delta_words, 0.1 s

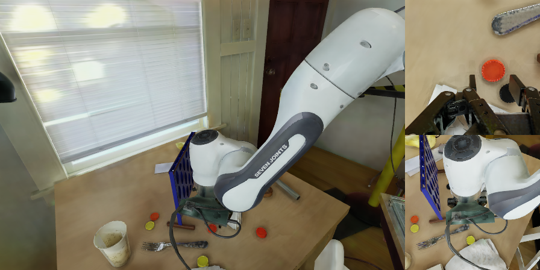R -2 570 447, 3 100 7, -94 0 35, 46. Camera 601, -3 47 88, 100 7 0

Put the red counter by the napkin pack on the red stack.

R left 5 down 4 near 3 tipnear 1 open 1
